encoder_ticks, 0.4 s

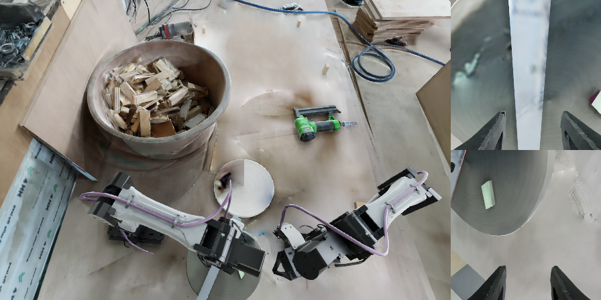R joints 125 43 53 -69 2 101, -99 -159 206, -25 43 -87, 34 -80 -50, 35. L joints -105 98 88 -79 0 -86, -82 7 173, -1 -2 -100, -33 -94 2, 42. Camera -159 4 937, 49 2 -87, 9 -100 2
3475,2542,2646,1259,2075,3191,35,848,3164,3054,1149,2047,1074,42

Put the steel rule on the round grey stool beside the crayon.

3475,2542,2646,1259,2075,3191,35,849,2910,2888,1213,2051,1074,43
